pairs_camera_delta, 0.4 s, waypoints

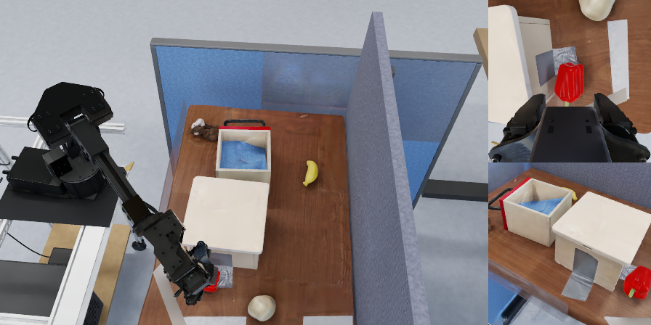R -74 191 753, 9 31 95, -17 94 -30, 55. Camera 834, -1 -59 -81

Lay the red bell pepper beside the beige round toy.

position x=-1 y=+27 z=+84 rotation rx=+4.3 ry=+1.6 rz=+3.1 grip=+1
